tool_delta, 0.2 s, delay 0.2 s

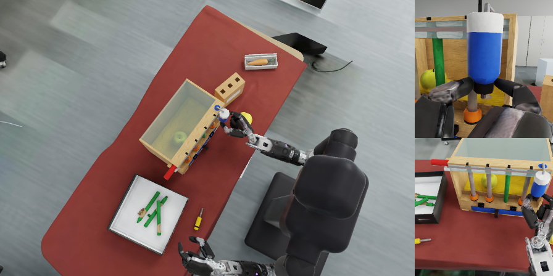R 66 1263 385, -94 -12 31, 32 -2 95, 26, tips 19 13 141, 21 65 145, 4 36 87, -12 31 84, -31 30 83. L -76 1166 -95, -56 21 80, -78 -46 -42, 35, tips 14 15 141, 13 74 147, 15 37 84, 30 31 80, 47 27 75. Camera 1409, 0 97 23, 100 0 0

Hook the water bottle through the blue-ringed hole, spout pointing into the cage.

R497500499500500500475t500500500 L500500500500500500507t500500500i500500500
